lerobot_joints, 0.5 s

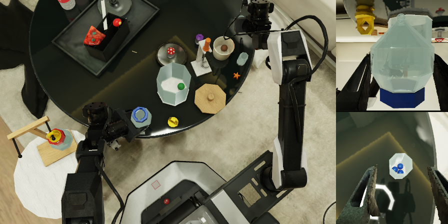R joints -31 147 -91 -17 -1 0, 520 -643 78, 66 -40 -64, -52 -85 1, 55. L joints -35 155 -117 11 -42 -141, 423 -88 96, 1 -82 -57, 100 2 0, 66. Camera 167 -18 992, 23 -17 -96, -59 -81 0
{"right_j1.pos": -30.6, "right_j2.pos": 147.0, "right_j3.pos": -91.2, "right_j4.pos": -16.6, "right_j5.pos": -0.9, "right_j6.pos": 0.4, "right_grip.pos": 54, "left_j1.pos": -35.3, "left_j2.pos": 155.0, "left_j3.pos": -117.0, "left_j4.pos": 11.3, "left_j5.pos": -42.2, "left_j6.pos": -140.6, "left_grip.pos": 65}

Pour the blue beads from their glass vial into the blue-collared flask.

{"right_j1.pos": -30.9, "right_j2.pos": 153.7, "right_j3.pos": -97.2, "right_j4.pos": -17.4, "right_j5.pos": -0.2, "right_j6.pos": 0.1, "right_grip.pos": 50, "left_j1.pos": -35.3, "left_j2.pos": 155.0, "left_j3.pos": -117.0, "left_j4.pos": 11.3, "left_j5.pos": -42.2, "left_j6.pos": -140.6, "left_grip.pos": 51}
